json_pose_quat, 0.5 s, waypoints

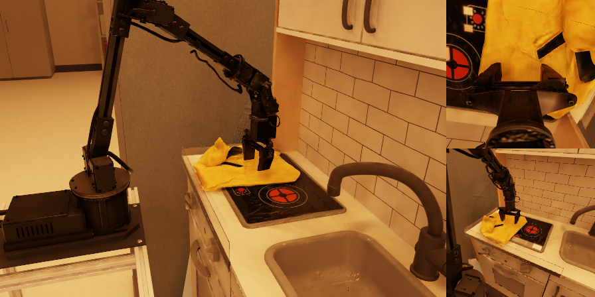R 310 67 30, -1 -1 -100, -17 99 0, 56. Camera 33 -616 356, 27 89 -38, 96 -29 0
{"arm": {"position": [0.310, 0.067, 0.030], "rotation": [0.007, 0.084, -0.996, 0.002], "gripper": 0.056}}

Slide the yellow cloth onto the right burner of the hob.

{"arm": {"position": [0.314, 0.049, 0.016], "rotation": [0.006, 0.082, -0.997, 0.002]}}
